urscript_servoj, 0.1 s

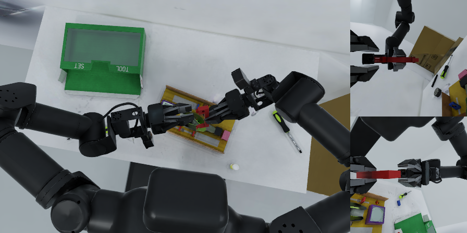R joints -66 -57 80 -111 -64 30 65, 294 -56 260, -51 78 -37, 81 31 -49, 14. L joints 81 120 27 -136 -101 44 3, 290 15 302, 36 -93 1, 81 30 -50, 28. Camera 153 29 1191, 13 3 -99, 17 -98 0
servoj([-1.1465, -0.9900, 1.3882, -1.9305, -1.1186, 0.5166, 1.1295]) # right
rq_move(222) # right
servoj([1.4217, 2.0946, 0.4667, -2.3715, -1.7543, 0.7625, 0.0463]) # left
rq_move(188) # left

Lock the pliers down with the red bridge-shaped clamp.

rq_move(255) # right
servoj([1.2244, 1.9737, 0.3588, -2.2855, -1.6866, 0.5820, 0.2957]) # left
rq_move(187) # left
